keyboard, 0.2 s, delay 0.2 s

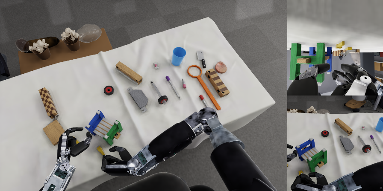R -129 717 116, -69 40 60, -65 2 -76, 21, tips 27 20 143, 16 64 141, 2 26 75, -14 30 76, -32 34 79. L -214 676 191, 50 35 79, -85 6 52, 21, tips -15 26 140, -5 71 136, 6 33 70, 22 35 69, 39 39 69. Camera 764, 1 89 45, 100 -1 0

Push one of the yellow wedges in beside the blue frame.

R> a2 f7 w4 z7 L> z7
